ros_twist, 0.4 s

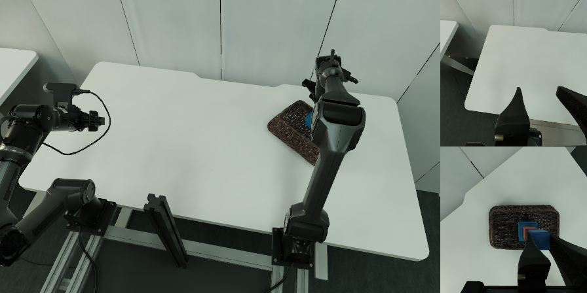R 457 -378 181, 26 -21 -94, -63 -78 1, 29. L 187 328 285, 63 7 -78, 11 -99 0, 69. Camera -279 -140 915, 57 10 -82, 16 -99 -1

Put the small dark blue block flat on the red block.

right_twist: {linear: {x: 0.000, y: 0.000, z: -0.011}, angular: {x: 0.00, y: -0.01, z: 0.00}}
right_gripper: {position: 0.000}
left_twist: {linear: {x: 0.000, y: 0.000, z: 0.000}, angular: {x: 0.00, y: 0.00, z: 0.00}}
left_gripper: {position: 0.070}
